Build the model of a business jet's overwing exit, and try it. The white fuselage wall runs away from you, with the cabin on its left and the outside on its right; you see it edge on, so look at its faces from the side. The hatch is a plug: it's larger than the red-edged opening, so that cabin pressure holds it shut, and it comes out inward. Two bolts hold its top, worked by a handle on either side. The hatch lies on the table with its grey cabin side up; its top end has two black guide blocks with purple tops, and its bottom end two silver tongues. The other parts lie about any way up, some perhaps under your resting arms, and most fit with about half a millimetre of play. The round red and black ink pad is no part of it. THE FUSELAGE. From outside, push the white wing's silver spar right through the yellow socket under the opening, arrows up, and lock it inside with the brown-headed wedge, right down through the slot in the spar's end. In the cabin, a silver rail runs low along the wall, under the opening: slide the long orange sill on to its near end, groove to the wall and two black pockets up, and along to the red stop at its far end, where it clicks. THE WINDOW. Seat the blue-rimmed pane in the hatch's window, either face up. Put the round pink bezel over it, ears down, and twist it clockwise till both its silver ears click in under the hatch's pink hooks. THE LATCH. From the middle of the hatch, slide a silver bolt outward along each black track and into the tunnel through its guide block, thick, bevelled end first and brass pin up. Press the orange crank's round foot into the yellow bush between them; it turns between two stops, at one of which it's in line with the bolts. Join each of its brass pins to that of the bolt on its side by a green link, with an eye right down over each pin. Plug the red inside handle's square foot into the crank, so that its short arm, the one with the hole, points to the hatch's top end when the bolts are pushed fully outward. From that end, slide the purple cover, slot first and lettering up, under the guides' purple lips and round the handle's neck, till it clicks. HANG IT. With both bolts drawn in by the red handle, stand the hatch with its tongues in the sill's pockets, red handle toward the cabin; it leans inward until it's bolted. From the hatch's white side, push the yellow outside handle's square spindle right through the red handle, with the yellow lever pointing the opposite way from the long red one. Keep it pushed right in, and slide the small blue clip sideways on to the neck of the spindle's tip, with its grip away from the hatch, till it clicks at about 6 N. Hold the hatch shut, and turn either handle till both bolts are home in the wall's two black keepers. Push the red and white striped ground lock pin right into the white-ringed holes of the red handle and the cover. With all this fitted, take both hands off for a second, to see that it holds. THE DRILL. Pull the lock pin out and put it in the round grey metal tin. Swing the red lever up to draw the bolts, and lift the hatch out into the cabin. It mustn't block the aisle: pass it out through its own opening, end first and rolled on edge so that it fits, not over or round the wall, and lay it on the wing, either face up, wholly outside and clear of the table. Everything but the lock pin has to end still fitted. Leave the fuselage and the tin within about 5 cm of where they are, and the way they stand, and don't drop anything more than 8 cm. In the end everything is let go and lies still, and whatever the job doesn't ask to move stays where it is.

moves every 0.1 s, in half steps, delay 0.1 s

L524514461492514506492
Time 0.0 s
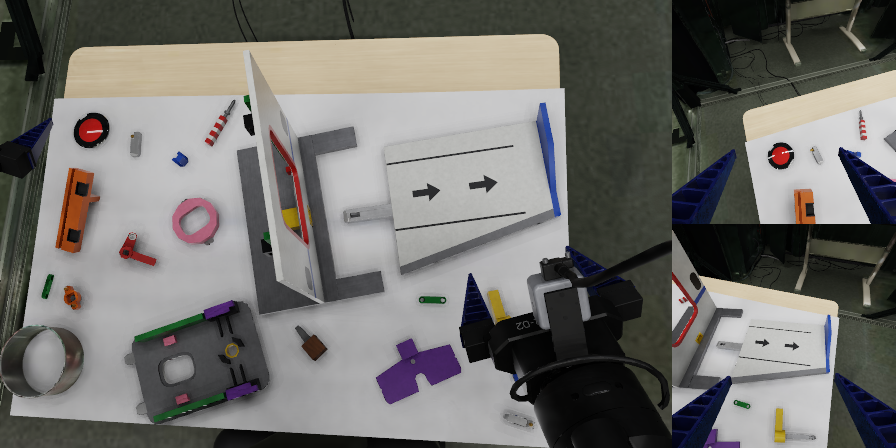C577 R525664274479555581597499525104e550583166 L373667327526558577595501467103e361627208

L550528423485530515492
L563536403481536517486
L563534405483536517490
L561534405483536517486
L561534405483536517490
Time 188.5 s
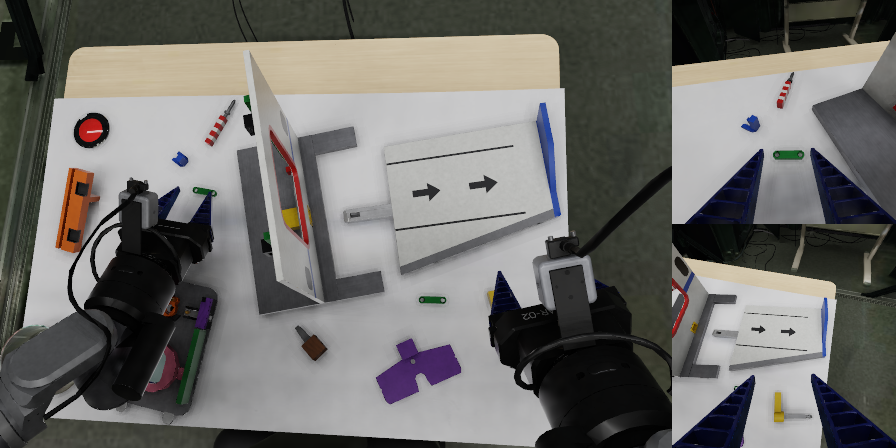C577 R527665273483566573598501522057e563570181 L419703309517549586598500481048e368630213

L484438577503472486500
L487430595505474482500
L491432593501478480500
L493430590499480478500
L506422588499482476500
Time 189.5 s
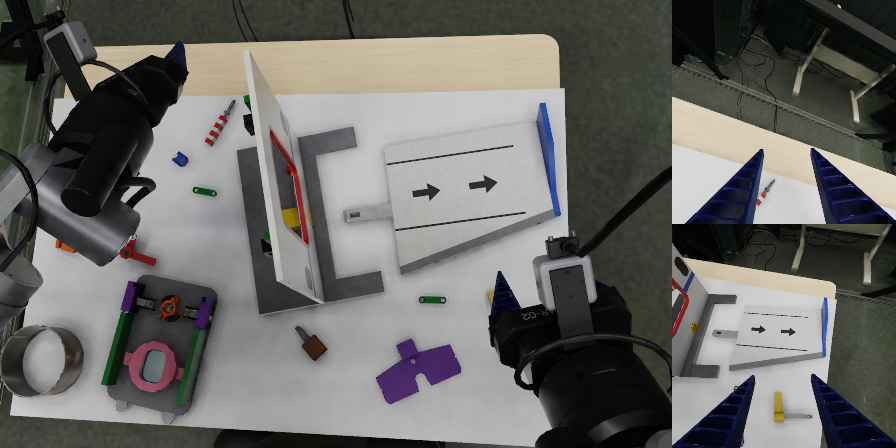C577 R527665273483566573598501522057e563570181 L422668347506551586590460517048e374628237

L558406537494502468500
L564410529494508468500
L565410527496512466500
L540470498479502471500
L517528473463494478500
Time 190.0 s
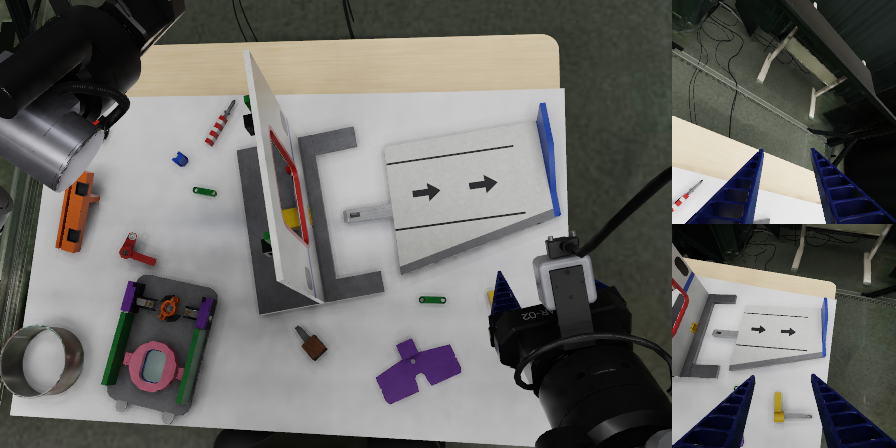C577 R527665273483566573598501522057e563570181 L437647355525553581575437518048e377623249

L506574452453488484500
L499590444453484486500
L497598438451480490500
L495600438452478492500e514498507
L487590435452476496500e507494512
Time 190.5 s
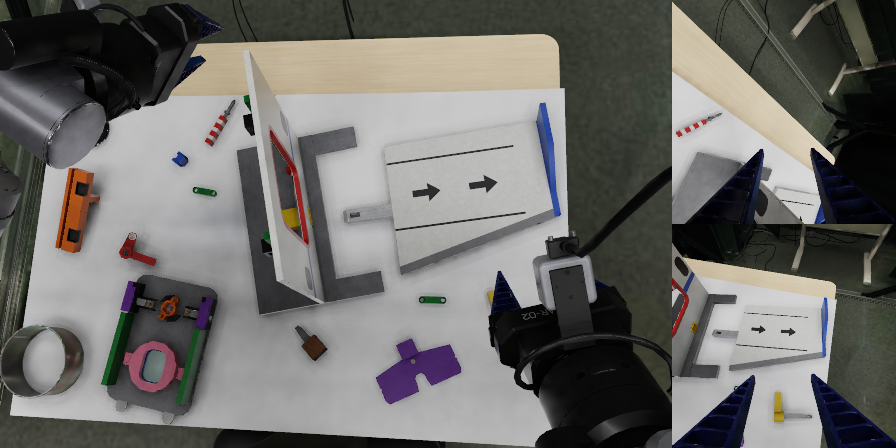C577 R527665273483566573598501522057e563570181 L439666342525578558561441553048e382623251

L474582431452474500500
L462570428454472504500
L456560424456470504500
L452554426458468508500e494494508
L450556424458466510500e493492512
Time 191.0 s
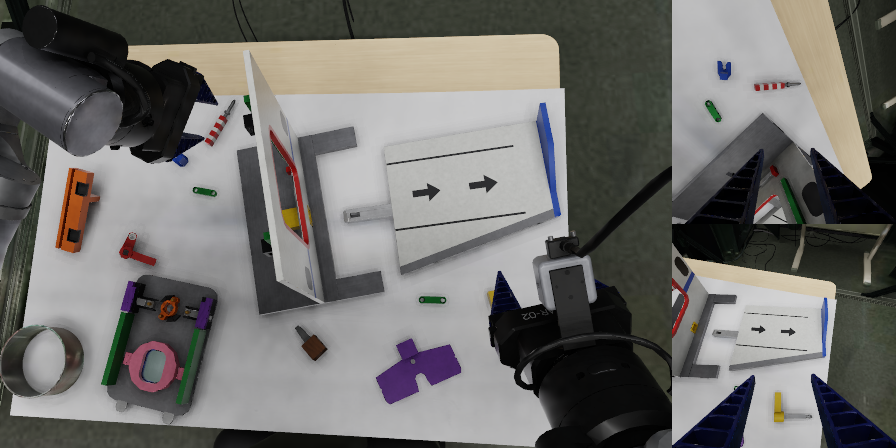C577 R527665273483566573598501522057e563570181 L431684323513596526542471586048e385622252

L446554427461466516500
L448554425461464516500
L474532455476480509500
L489510487492496502500e492494506
Le490494506
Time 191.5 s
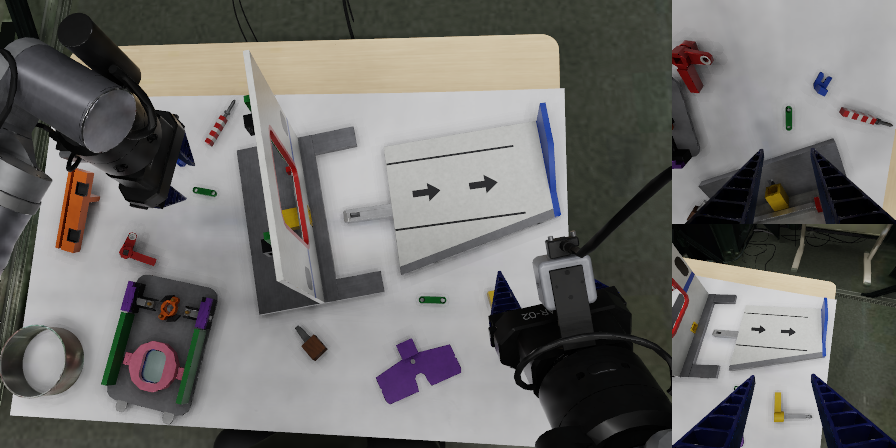C577 R527665273483566573598501522057e563570181 L421695308500600500520500598048e385621254

L494500500
hold
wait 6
L502524500500500500495
L502548502500500500495
L502538496500500502490
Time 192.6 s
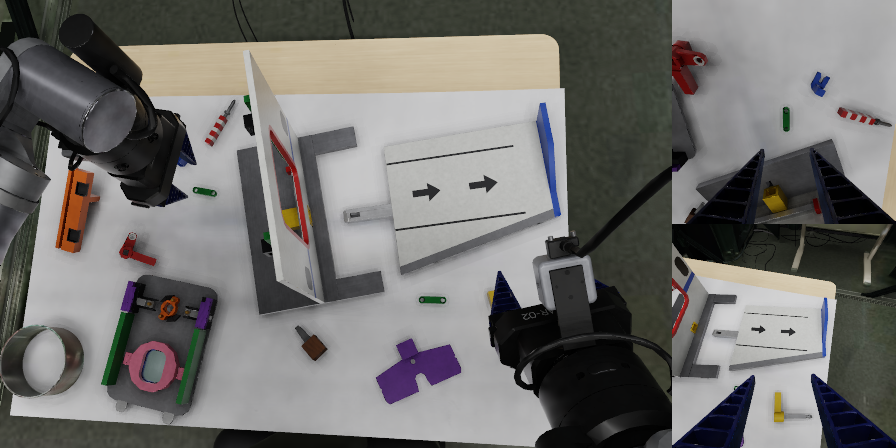C577 R527665273483566573598501522057e563570181 L421698309501600500521499598046e385620255

L502532498500500502490
L504534500500500500490e499492510
L500538496498500500490e497490512
L494522500500500502490
L498518498500500502492
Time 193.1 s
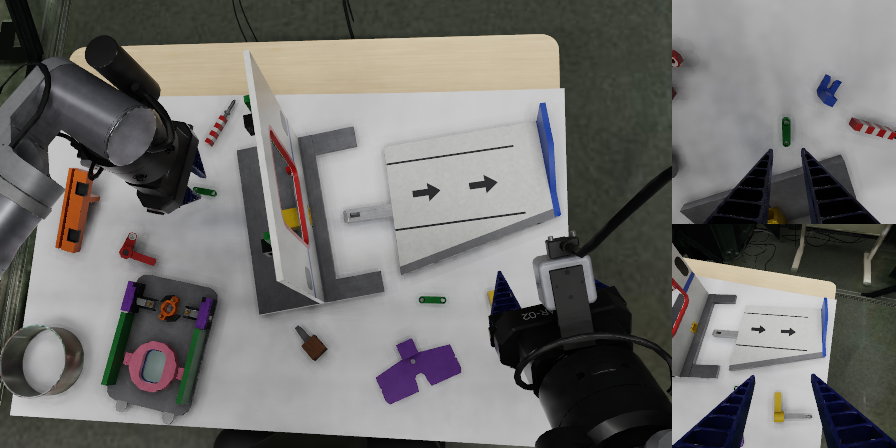C577 R527665273483566573598501522057e563570181 L421706309500600501521499598028e386620256

L500518500
L500520498
L500512498
L502510498e497492510
L502512498e497490512
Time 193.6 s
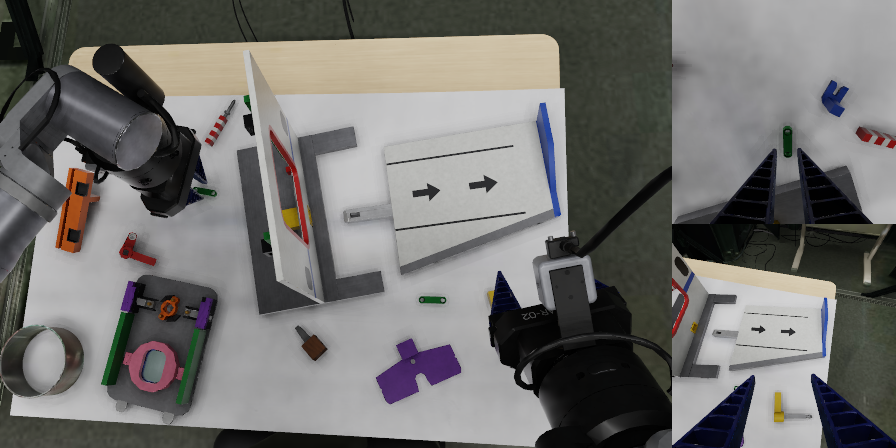C577 R527665273483566573598501522057e563570181 L421710309500600501521499598023e387619256

L494516500
L498516498
L502510498
L502504498
L502500500
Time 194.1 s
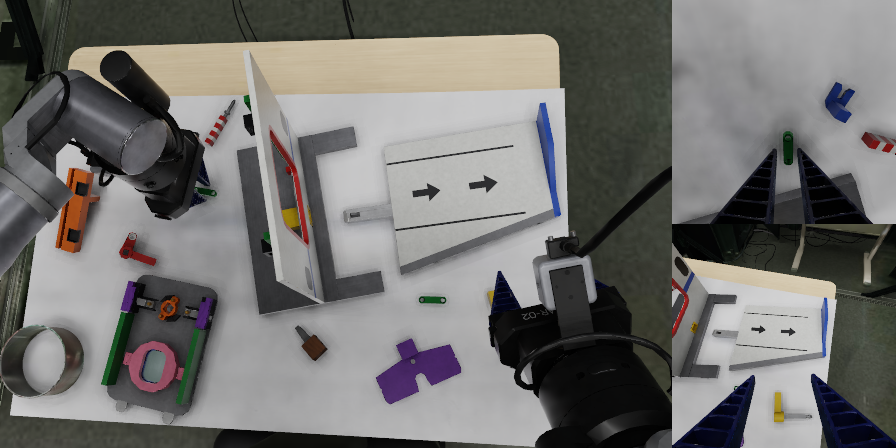C577 R527665273483566573598501522057e563570181 L421712309500600501521499598023e387618257

hold
L502500498498500500478
L502502498498500500478
L502502498500500500490
L502502498500500498492
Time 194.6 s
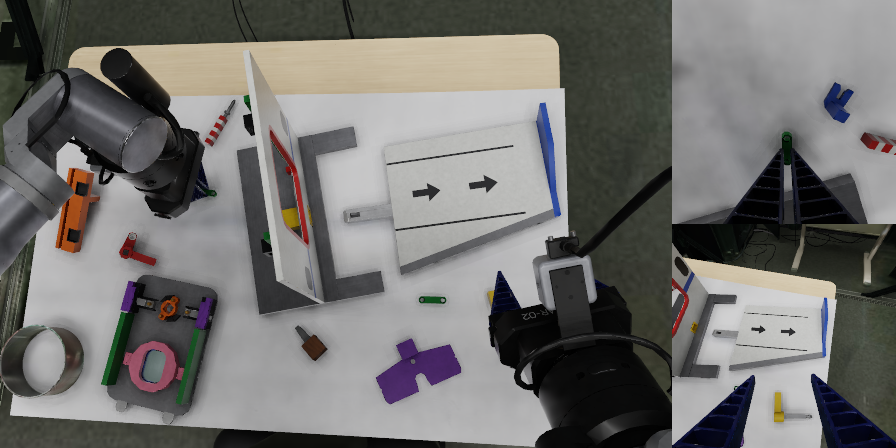C577 R527665273483566573598501522057e563570181 L421712309499600500521500598009e387618258

L502502498500500498492
L498502496500500500492
L498502496
hold
L496502496
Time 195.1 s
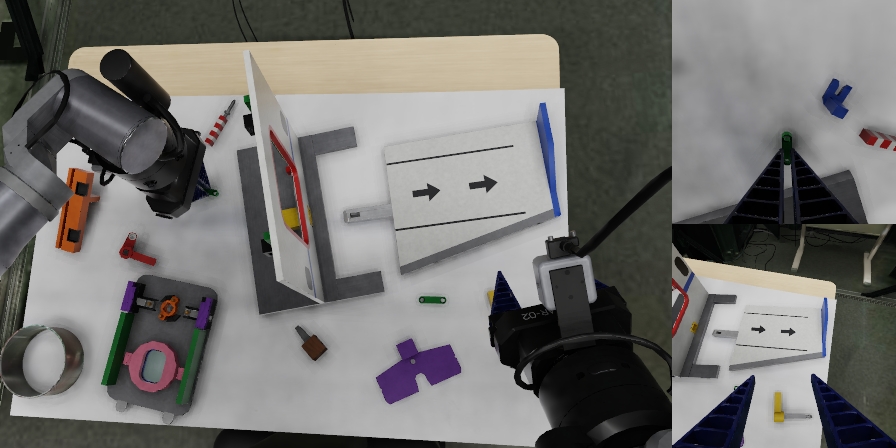C577 R527665273483566573598501522057e563570181 L422712309500600501521499598009e387618257

L496502496
L498502498
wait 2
L500474498
L498446496
L493440472500510500492
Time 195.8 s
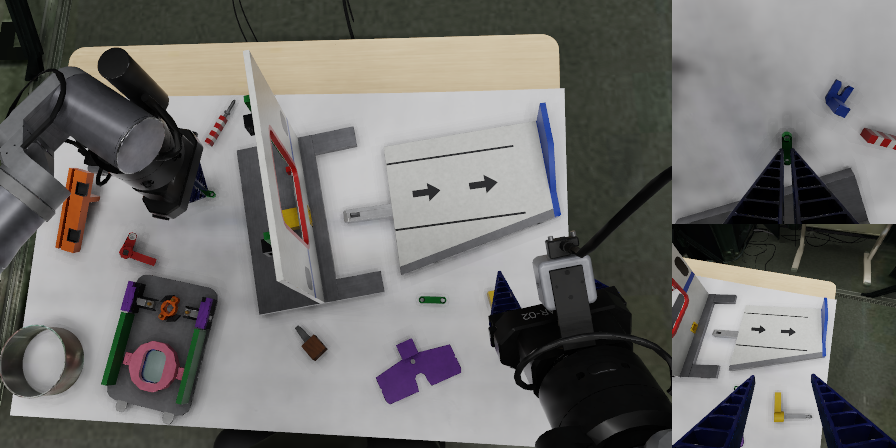C577 R527665273483566573598501522057e563570181 L421709308499600500521500598009e384619256

L483450445500518498492
L478470429500522498492
L480482429500522500492
L485488433500520500492
L483486435500520500492
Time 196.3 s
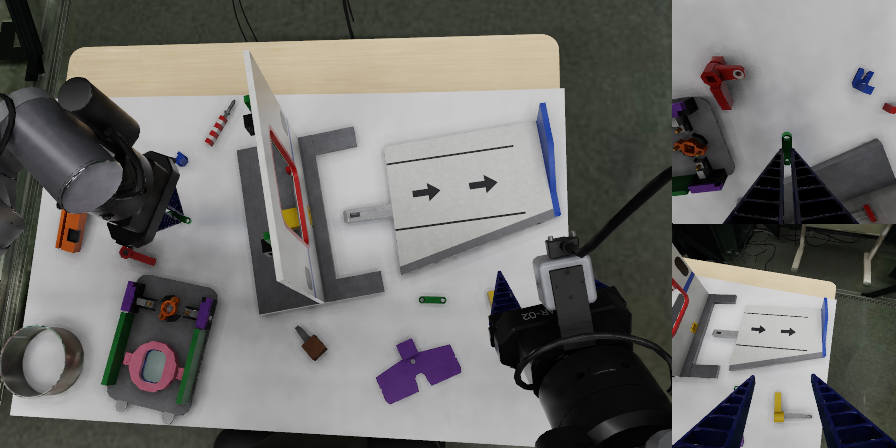C577 R527665273483566573598501522057e563570181 L416700296499600501534500594009e372621249

L478486431500520500492
L481488433500520498492
L481488433498520498492e448486471
L480486431498520500492e447482475
L481486435500520500492
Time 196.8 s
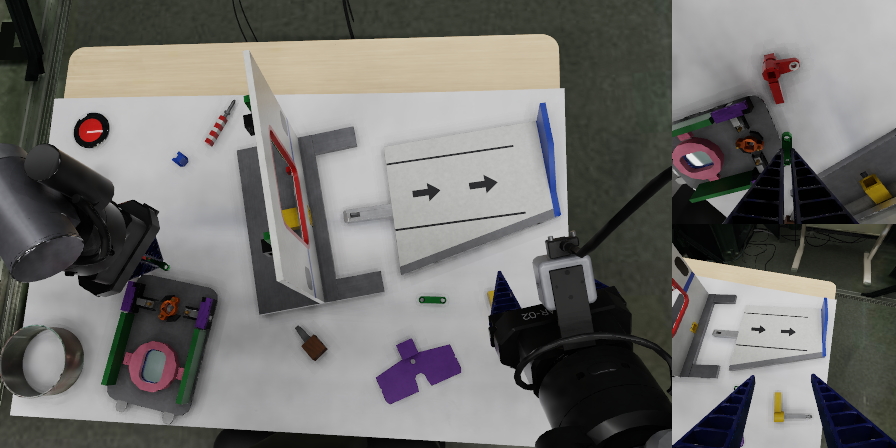C577 R527665273483566573598501522057e563570181 L410696279500600501552500586009e359621239

L485496439500518500492
L485506449500516500492
L490508456500514498492
L490506468500510500492
L495512484
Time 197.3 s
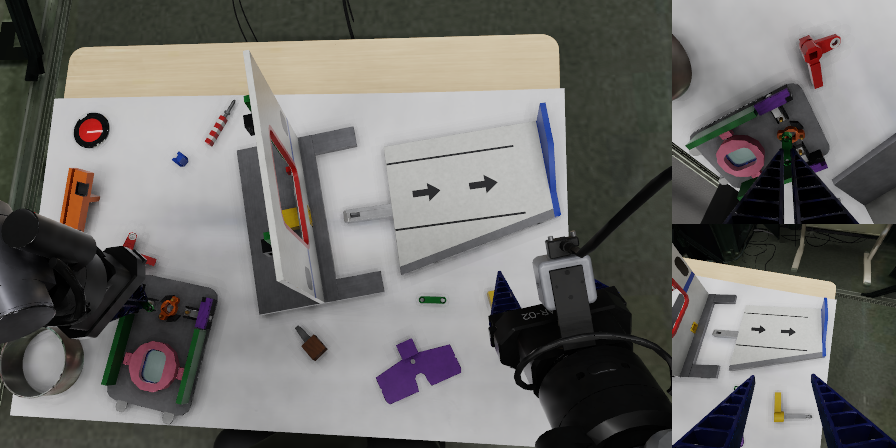C577 R527665273483566573598501522057e563570181 L406696266500600501563500578009e351618232

L500518496e496496504
L500520498e498498506
L498516500
L500514500
L502514500
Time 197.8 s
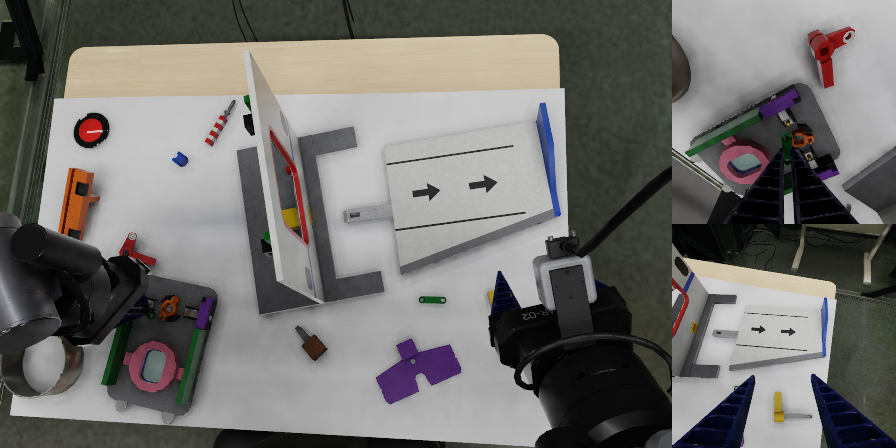C577 R527665273483566573598501522057e563570181 L406700264499600501564500577009e350618232

L502516500
L502512498
L502506498
L502502498
hold
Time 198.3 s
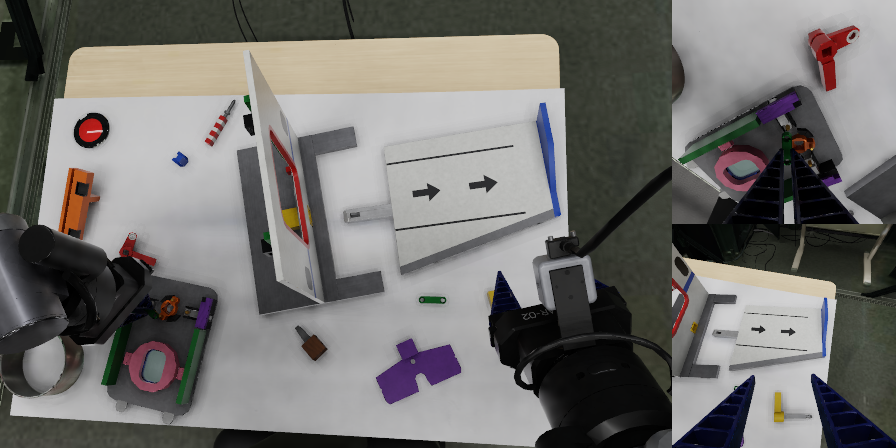C577 R527665273483566573598501522057e563570181 L406702264499600501564500577009e351618232

hold
L502506498
L502512500500502498492
L502514498498504498492
L500514498
L502508498
hold
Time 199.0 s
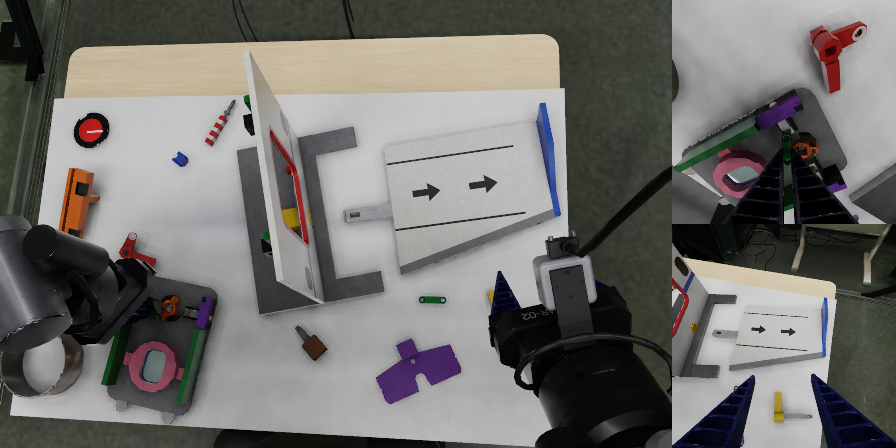C577 R527665273483566573598501522057e563570181 L405705264500600500565500576009e351619231

hold
hold
L504500502502502500492
L506500504
L506500504
L502500504
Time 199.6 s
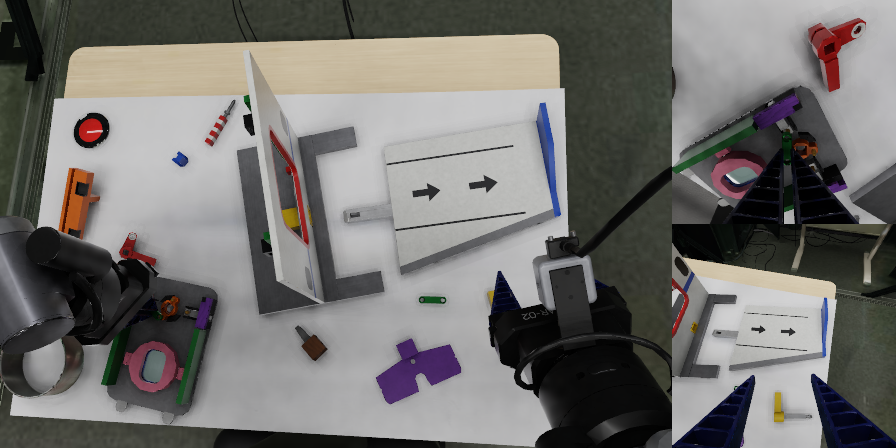C577 R527665273483566573598501522057e563570181 L406705264500600501566500575009e351619231

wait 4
L496500502
L498504502
L496506502
L498506500
L500506498
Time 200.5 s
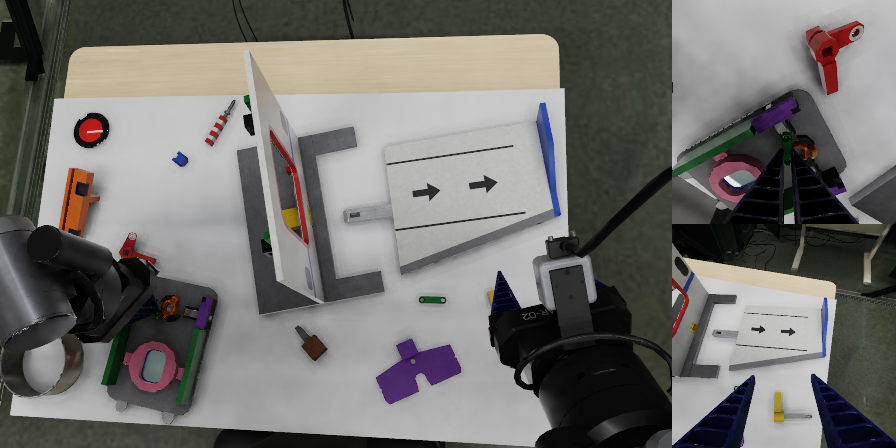C577 R527665273483566573598501522057e563570181 L406706265500600501566499575009e352619232

L502508498
L500500500
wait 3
L500496500
L500494500
L500494498
L500494496
L498496496
hold
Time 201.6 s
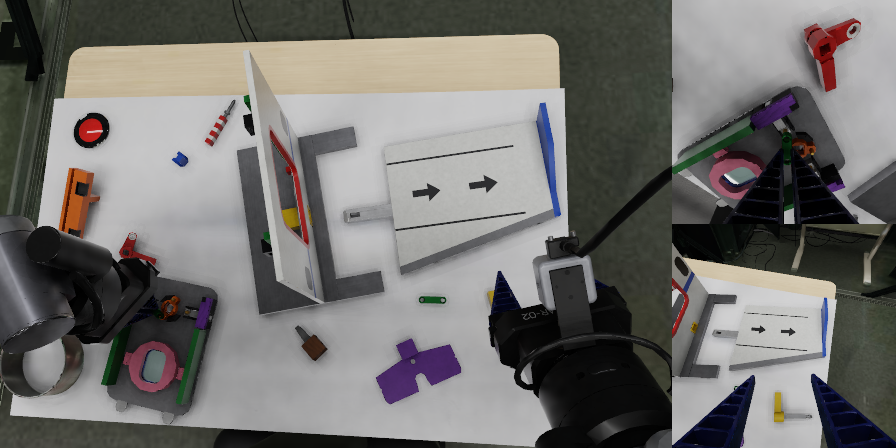C577 R527665273483566573598501522057e563570181 L406705265500600501566499575009e351619232

hold
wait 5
L500502502498502496492
L500504502496504492492
L498506504
L498506502
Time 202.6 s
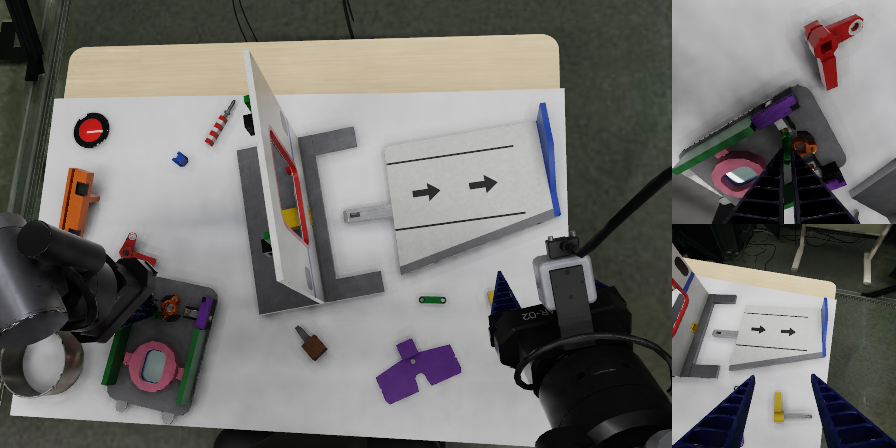C577 R527665273483566573598501522057e563570181 L406705264503600499567499574009e350618231

L502506500
L502508500
L502508500
L500500500
hold
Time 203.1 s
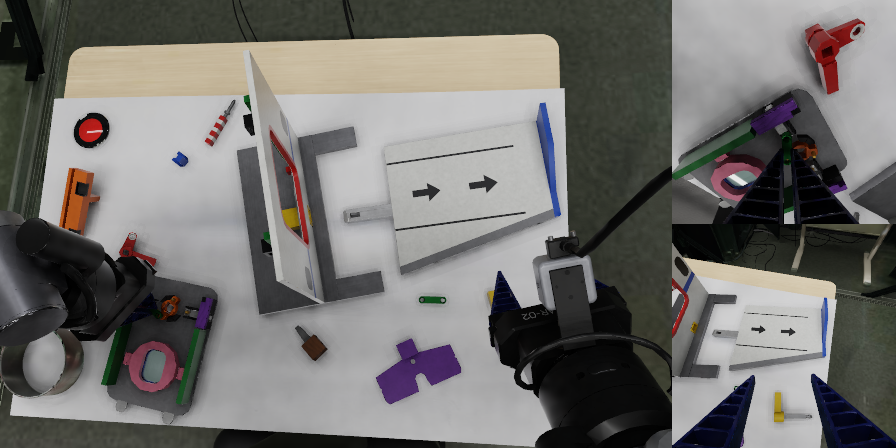C577 R527665273483566573598501522057e563570181 L406706265503600499567498574009e350618231

hold
hold
L500500500
L500496500
L502496500
L504496500
L504498500
L504498500
L504500500
L504500502
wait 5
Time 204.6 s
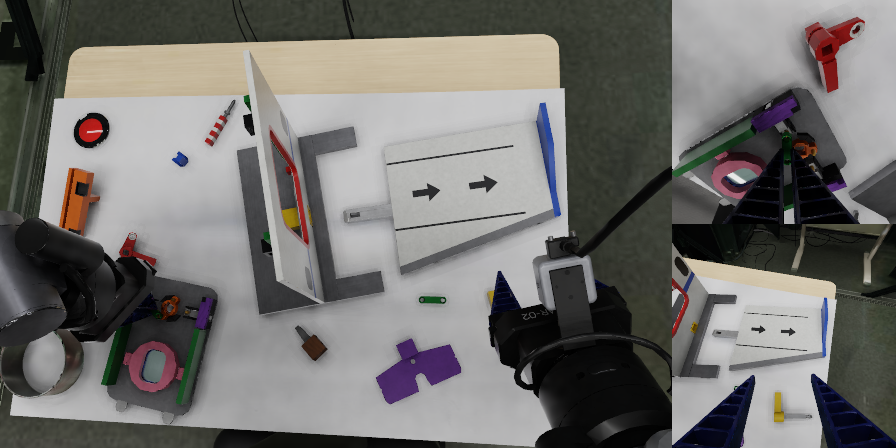C577 R527665273483566573598501522057e563570181 L406705265503600499567499574009e350618232

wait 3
L500500500500496504492
L500500500498494506492
L502502498
L500506500
L500508498
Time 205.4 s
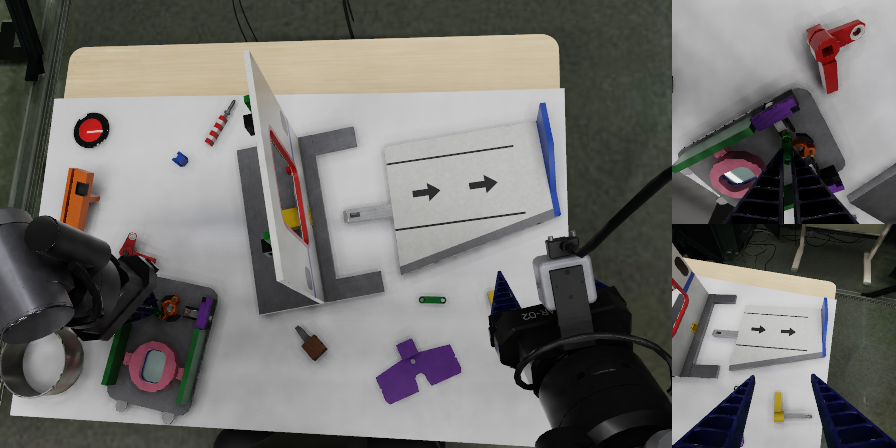C577 R527665273483566573598501522057e563570181 L406705265501600498565501576009e352619232

L502508500
L500506500
L500506500
L500504500
hold
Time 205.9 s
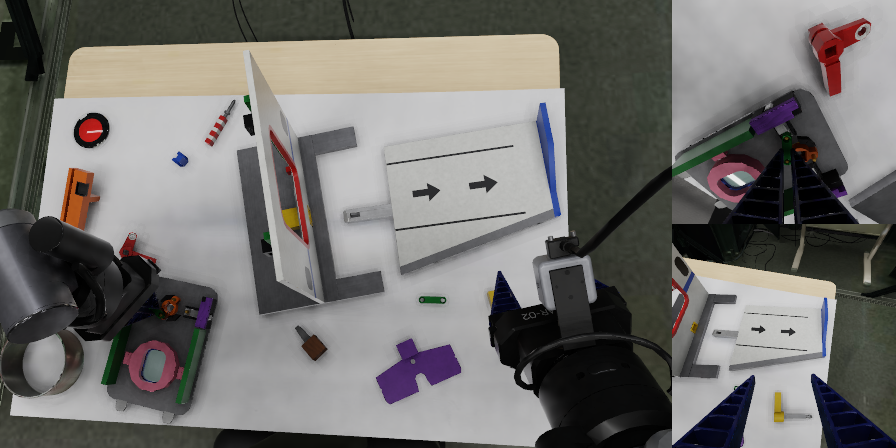C577 R527665273483566573598501522057e563570181 L406707265501600498565501576009e352619232

hold
hold
L500502500500500500514
L500500498500500500505
hold
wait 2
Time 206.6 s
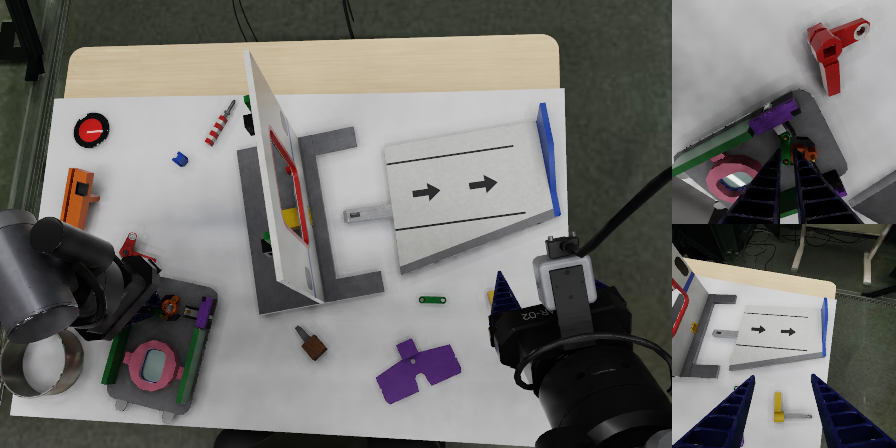C577 R527665273483566573598501522057e563570181 L406707265501600499565501576014e352619232

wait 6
R492512496488518509500 L500480500
R484526495479538517500 L500460502
R472526497477542521500 L502446506
R472526499477544521500 L502438508
R474526499477544521500 L504420508
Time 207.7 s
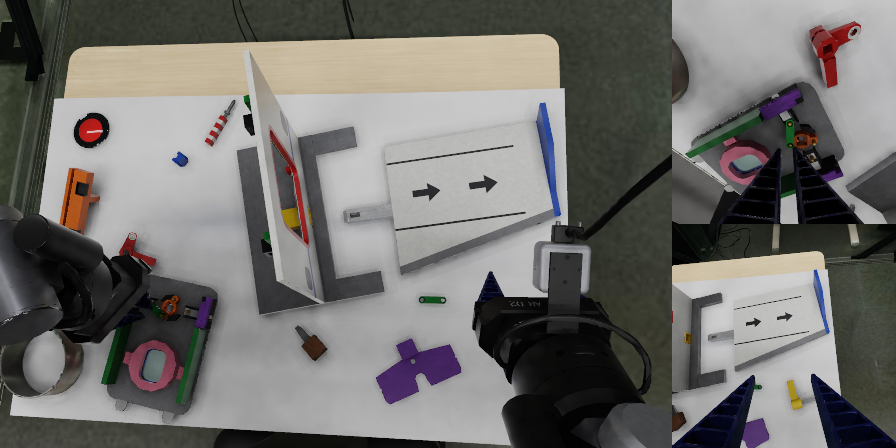C577 R525670272494575566599513494057e564577186 L406699264500600497565502576014e350617233

R472526499479542521500 L504406508
R474526501479542519500 L505440510
R474526499477544521500 L504480508
R478526501477544521495 L502498502e489484517
R480528501477544519495 Le487480521
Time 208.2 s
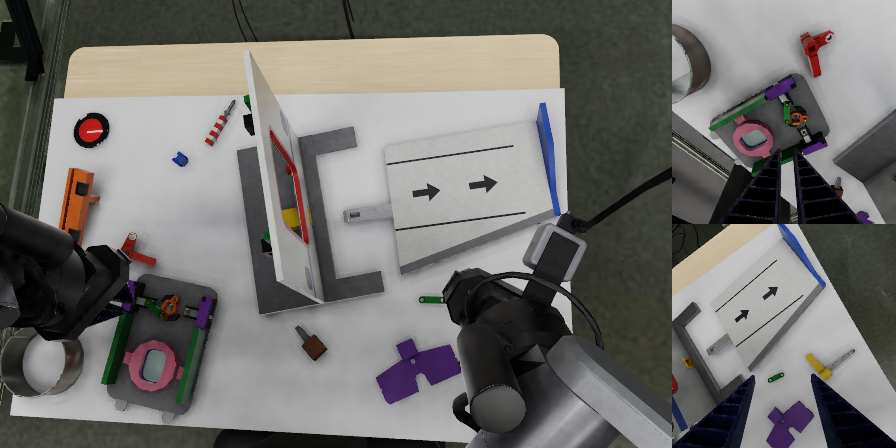C577 R519678270502587548584525452057e560593192 L406686264501600498565501576014e348614236

R480528501477544519495e465566524 L500498506
R478528499477544519500e463560522 L502498504
R482528501477546519500 L502498502
R482528501477544519500
R482528499477544519500 Le493484516
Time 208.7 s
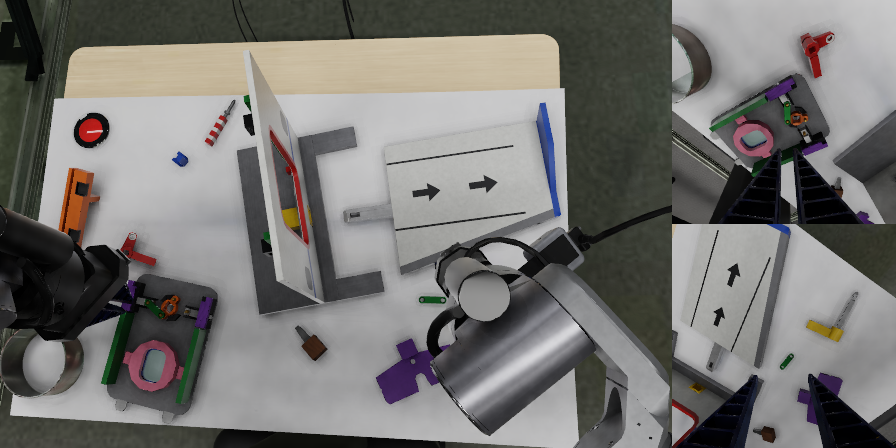C577 R513685269501596527552523418052e553608199 L406686264500600498565501576014e346612238

R480530499477546519500 Le491480518
R482530499477546519495 L502498504
R482530497477544519495 L504498502
R482528497475544519495 L504498504
R480528497475546521500 L502498504
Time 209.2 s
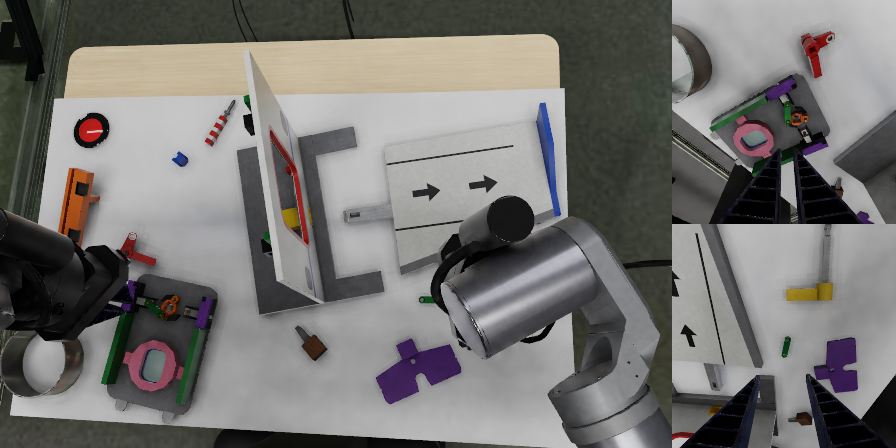C577 R508693268490599507511509401047e545616204 L406686264500600498565501576014e345610240

R490518501487528513500 L502500502e497490510
R500506500496508502500 Le496490508
hold
L502498504
L502498504
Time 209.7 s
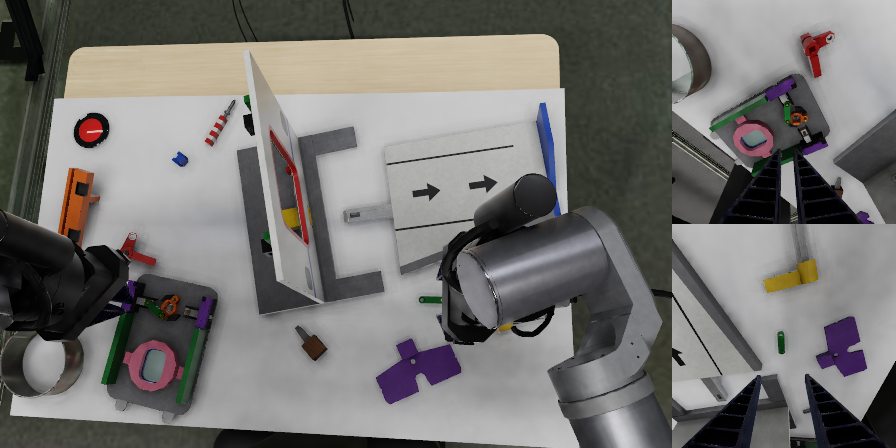C577 R506696267484599501495500400045e542619205 L406686265501600498565501576014e345609241

hold
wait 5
R498512500500500496488
R496524500499500490489
R492530500497500488493
R492528500497500490500
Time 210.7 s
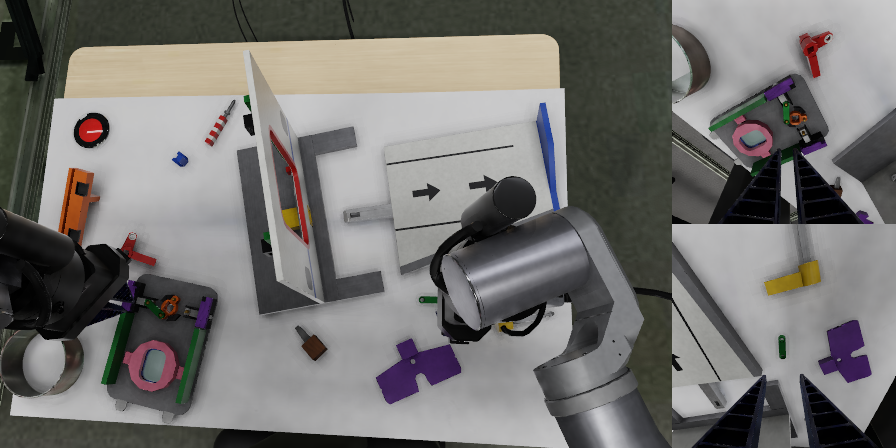C577 R506699268488599501495501400035e541620206 L406686265501600498565501576014e345608242

R496518500
R498516498500500494488
R500518500500500492488
R494520498500500492493
R498520500500500492500
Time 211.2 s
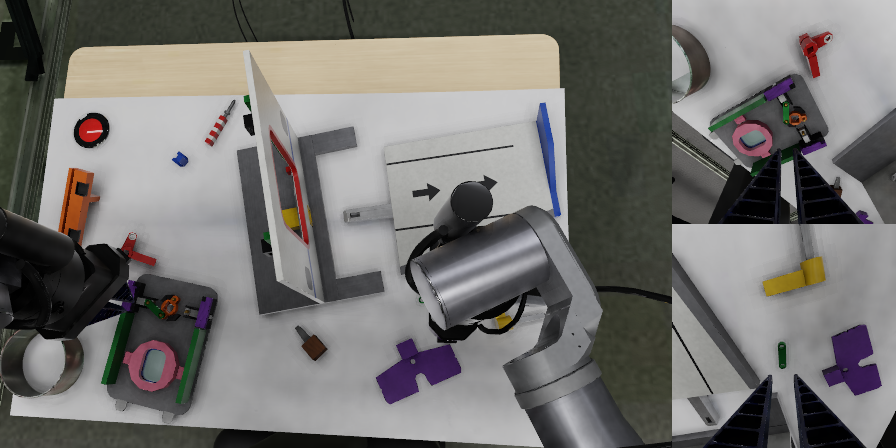C577 R505703268495600501495500400023e537622208 L406686265501600498565501576014e345608242

R496518498500500494500
R498516500500500494500
R498514500
R498512500
R500512500
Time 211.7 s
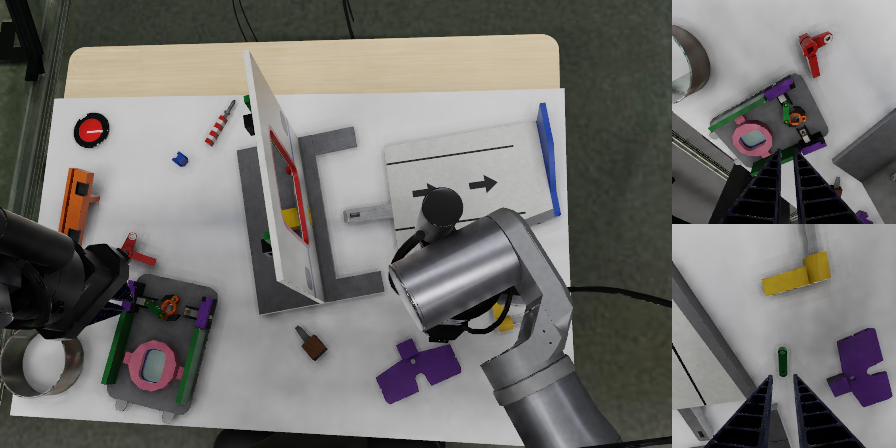C577 R504707268500600501495501400023e535624210 L406686265501600498565501576014e345608242

R500512500
R502510500
R500510498
R500510498
R500510498
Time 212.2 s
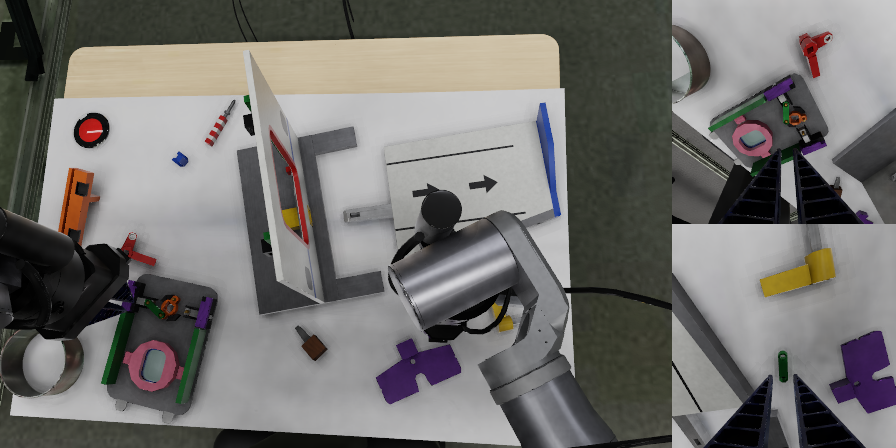C577 R504710268500600501495501400023e534624210 L406686265501600498565501576014e345608242

R502510500
R502512500
R502512500
R502512498
R500510500
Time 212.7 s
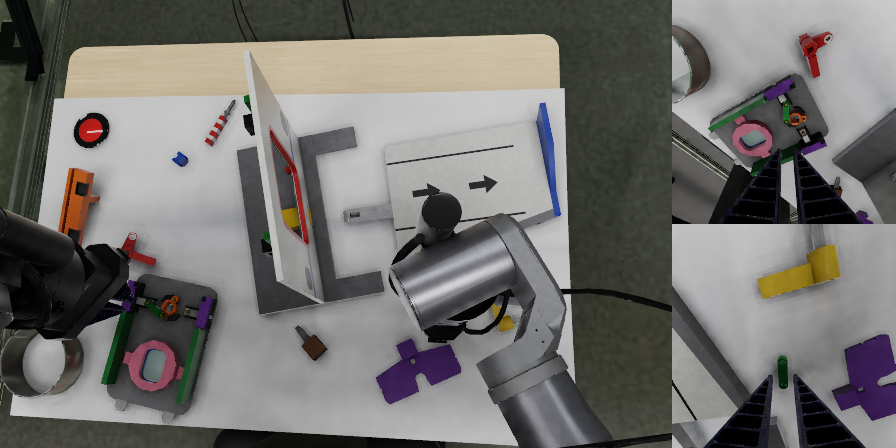C577 R504712268500600501495501400023e534624210 L406686265501600498565501576014e345608242

R500506500
hold
hold
hold
R502500500500500498478
R502500500500500498478
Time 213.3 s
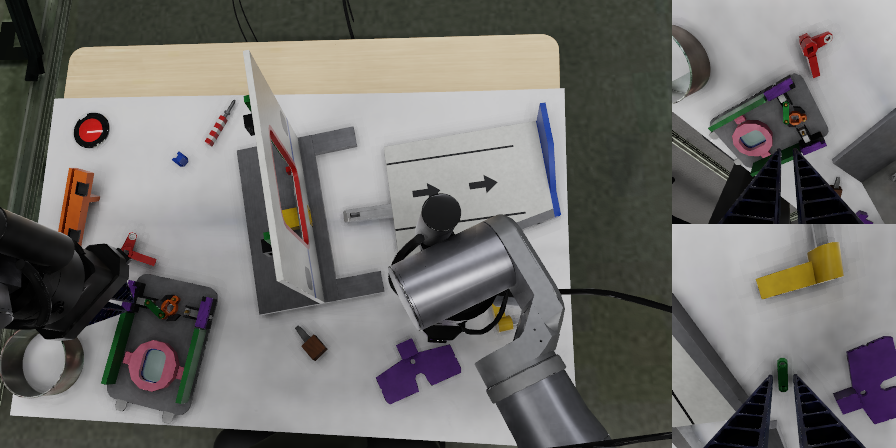C577 R504713268500600501495501400017e533625210 L406686265501600498565501576014e345608242

R500500498498500500490
R498500498500500500492
R500500500500500500492
R498500500500500500492
hold
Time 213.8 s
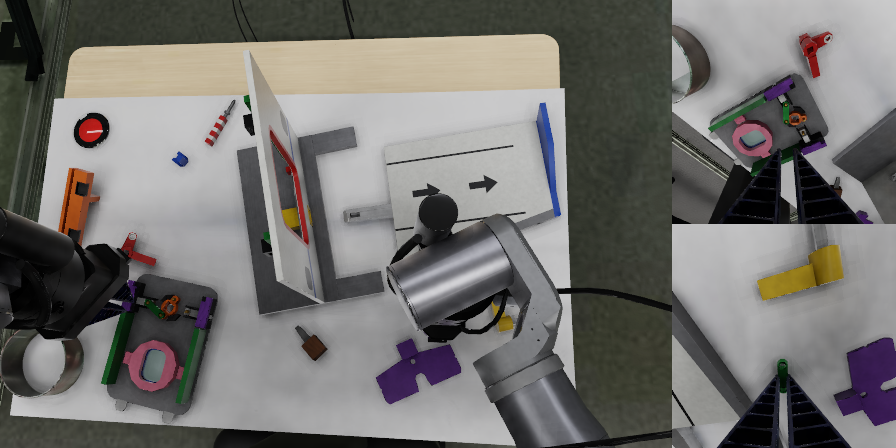C577 R504713268501600500495501400009e533625210 L406686265501600498565501576014e344608242

hold
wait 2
L479488511514516503506
L457476526526532509506
L447472525531540512511
L449472523529540511508
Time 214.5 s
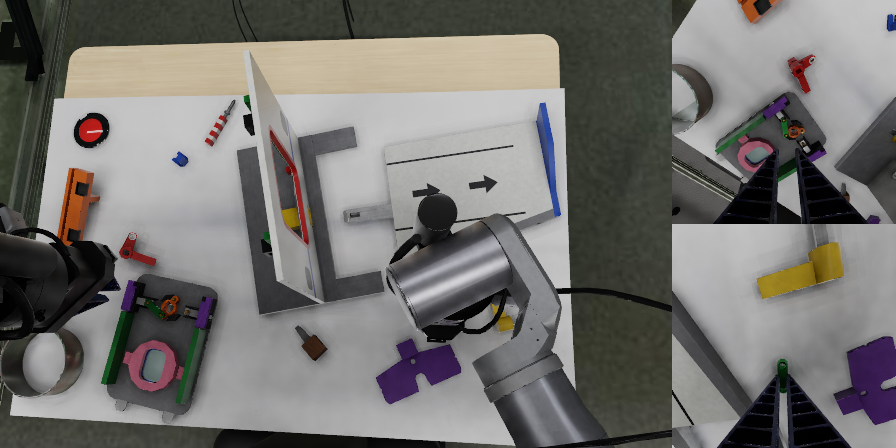C577 R504713268501600500495500400009e533625210 L400683270497599512576494565021e340604240

L449472519529540511511
L447472523529540511508
L449474519529540511511
L445474521529538511508
L447474517527538511511
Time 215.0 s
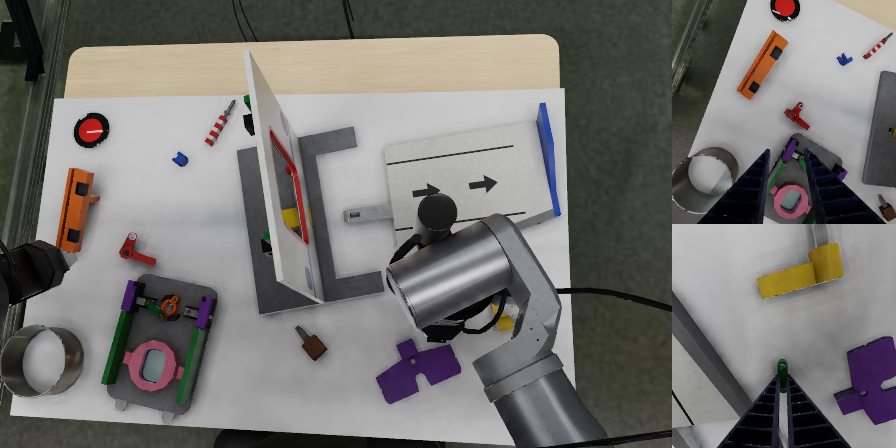C577 R504713268501600500495500400009e533625210 L387675278498591541595489530038e329589234

L447474519529538513508
L447476517529538513511
L447476515527538511508
L443476517527538513511
L441478519527538513508
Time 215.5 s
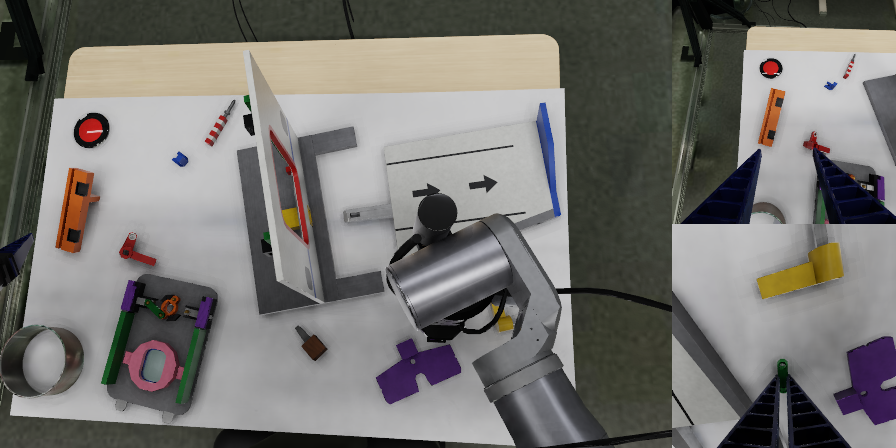C577 R504713268501600500495500400009e533625210 L376668285508578562600493496053e322570225

L460490508514522509500
L478504497502504506500
hold
hold
hold
